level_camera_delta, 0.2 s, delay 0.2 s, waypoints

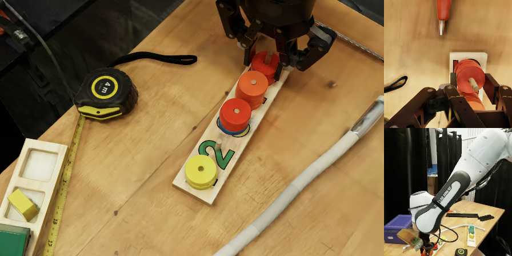R 93 522 365, 0 100 0, 86 0 -51, 35. Camera 568, 0 89 46, 100 0 0

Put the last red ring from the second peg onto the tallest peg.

R496499491500500500526
